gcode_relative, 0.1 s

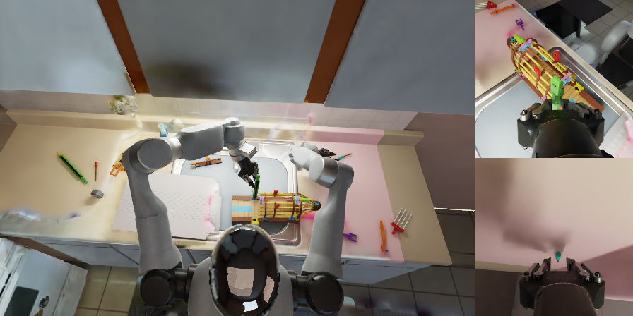R 678 -459 25, 35 -76 -54, 90 43 -1, 31. L 422 -45 154, -31 -39 -87, -77 64 -1, 19. Camera -95 11 1228, 52 3 -85, 6 -100 1

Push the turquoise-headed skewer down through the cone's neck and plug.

T1 G91 G1 X1.6 Y-2.1 Z-1.0 A-0.4 B0.1 C0.2 S30.4
T2 G91 G1 X0.0 Y0.0 Z0.0 A0.0 B0.0 C0.0 S0.0
